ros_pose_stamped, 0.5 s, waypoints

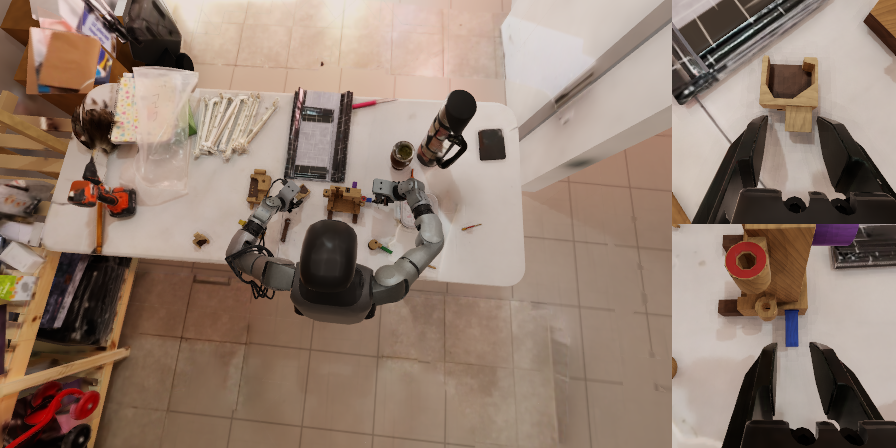R 321 -112 63, 1 61 -79, 100 -4 -2, 26. L 302 182 12, 49 -41 -77, -64 -77 0, 41. Camera -8 -13 1044, 21 3 -98, 12 -99 -1
right_pose: {position: {x: 0.3213, y: -0.1116, z: 0.0634}, orientation: {x: -0.685, y: -0.653, z: -0.227, w: 0.233}}
right_gripper: {position: 0.0256}
left_pose: {position: {x: 0.3016, y: 0.1816, z: 0.0125}, orientation: {x: 0.884, y: -0.321, z: 0.319, w: 0.115}}
left_gripper: {position: 0.0409}

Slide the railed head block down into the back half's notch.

right_pose: {position: {x: 0.3213, y: -0.1115, z: 0.0632}, orientation: {x: -0.685, y: -0.653, z: -0.226, w: 0.233}}
right_gripper: {position: 0.0257}
left_pose: {position: {x: 0.3005, y: 0.1786, z: 0.0106}, orientation: {x: 0.883, y: -0.325, z: 0.318, w: 0.115}}
left_gripper: {position: 0.0049}
